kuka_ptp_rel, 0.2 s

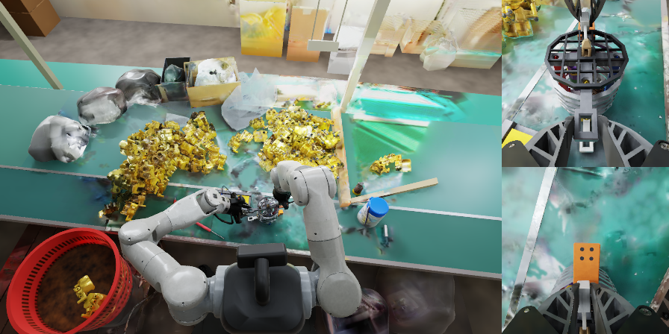R joints 34 -99 -86 -88 -90 1 -35, 434 -122 136, 0 0 -100, -98 -18 0, 11. L joints 20 -42 10 -94 -51 16 -29, 412 19 111, 10 -70 -70, -99 -15 1, 22. Camera -119 31 1310, 54 -2 -84, -5 -100 -1

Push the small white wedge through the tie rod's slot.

R: PTP_REL {A1 0.29, A2 -0.51, A3 0.47, A4 -0.78, A5 0.67, A6 -1.07, A7 1.03}
R: GRIP(0.0)
L: GRIP(0.0)
